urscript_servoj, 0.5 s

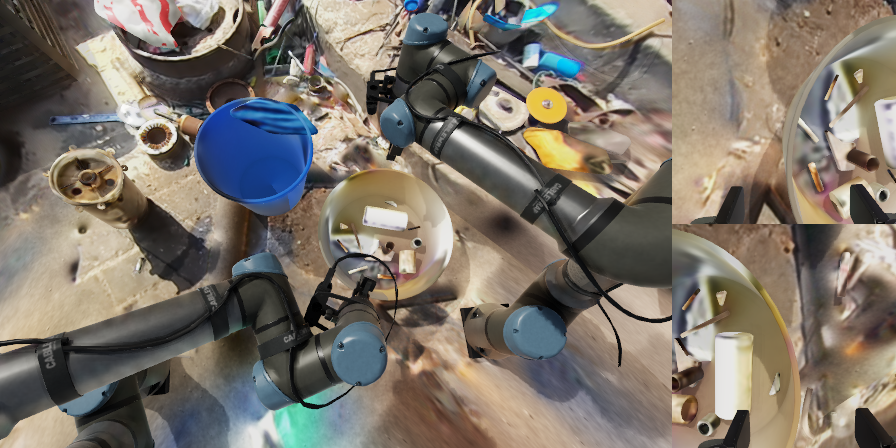R joints -54 -107 -89 -85 102 -45, 490 -217 205, -25 7 -97, 95 -18 -26, 71. L joints -162 -96 -106 -56 104 -132, 111 -77 223, 31 -10 -95, 83 -46 32, 70. Camera 73 13 995, 27 -8 -96, -10 -99 6
servoj([-0.9399, -1.8595, -1.5596, -1.4880, 1.7716, -0.7786]) # right
rq_move(50) # right
servoj([-2.8204, -1.6801, -1.8497, -0.9804, 1.8067, -2.3028]) # left
rq_move(52) # left

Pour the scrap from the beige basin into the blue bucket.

servoj([-0.9080, -1.9383, -1.5516, -1.4977, 1.7604, -0.9036]) # right
rq_move(51) # right
servoj([-2.8437, -1.8326, -1.8261, -0.8398, 1.7882, -2.4336]) # left
